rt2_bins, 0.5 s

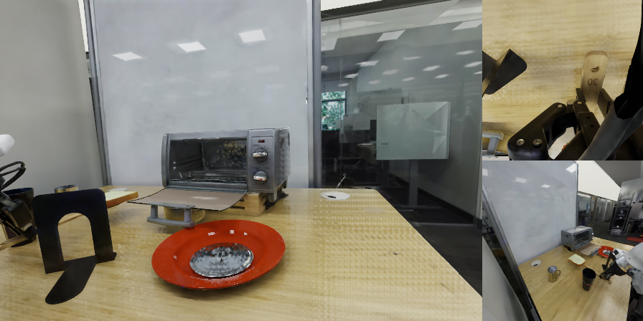R 387 126 59, 44 -2 -90, 3 100 -1, 24. Camera 93 -482 257, 93 34 -14, 34 -94 -6

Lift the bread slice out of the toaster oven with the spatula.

0 128 128 115 129 128 128 255
